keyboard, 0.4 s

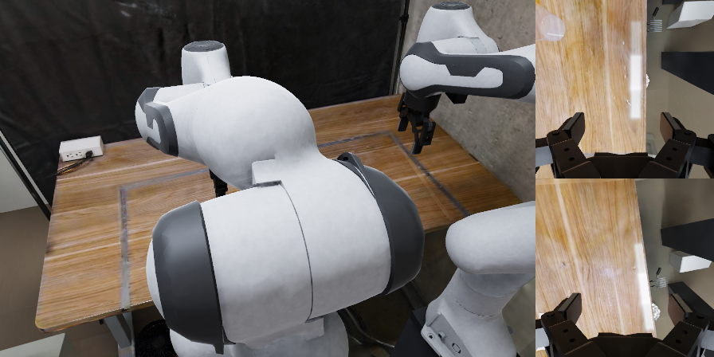R 355 583 788, 1 100 4, 12 4 -99, 85. L -113 607 651, -1 100 2, 27 2 -96, 75. Camera 912, 0 67 74, 100 0 0

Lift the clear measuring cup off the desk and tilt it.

R> a7 f4 w35 k1 e32 j1 L> d35 f57 w86 i1 e7 x15
